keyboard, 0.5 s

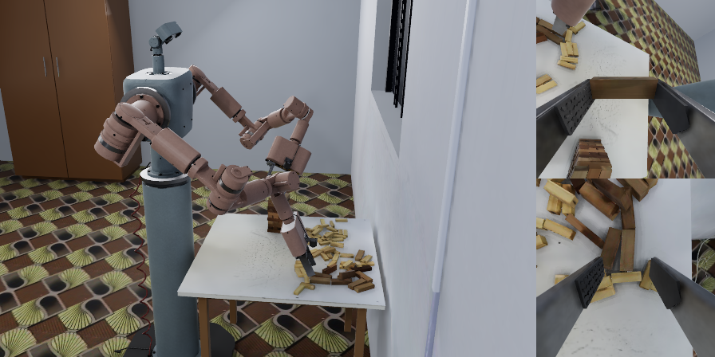R 144 892 1565, 41 91 -5, -12 0 -99, 56. L 26 699 1815, -39 71 -59, -88 -47 1, 68. Camera 946, 0 34 94, 100 0 0

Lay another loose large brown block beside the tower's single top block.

R> x1 L> d13 f38 w123 i27 e24 l29 x11
